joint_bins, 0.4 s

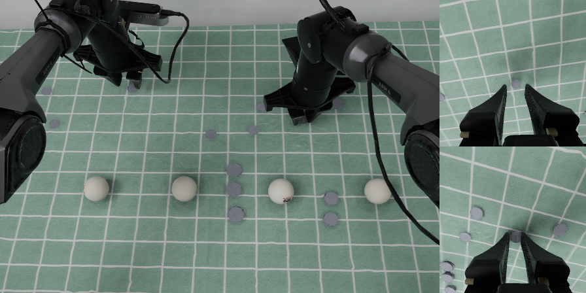R joints 23 130 -99 -1 60 9, 428 -127 14, 5 1 -100, 23 -97 0, 21. L joints -12 138 -118 -2 68 -2, 498 181 32, 11 -1 -99, -17 -99 -1, 30. Camera 10 -13 689, 47 4 -88, 0 -100 -4

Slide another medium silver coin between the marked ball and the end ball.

130 105 170 128 108 129 41 128 128 128 128 128 128 76
